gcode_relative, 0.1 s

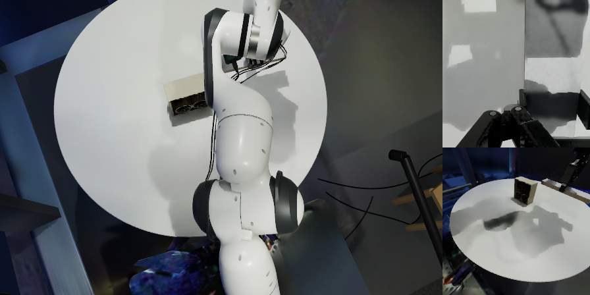R 689 -277 150, 3 2 -100, 99 -13 2, 53. Camera 203 19 1212, 23 -10 -97, -38 -92 0

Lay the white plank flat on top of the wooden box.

G91 G1 X0.4 Y13.2 Z6.8 A0.0 B0.0 C0.3 S12.1
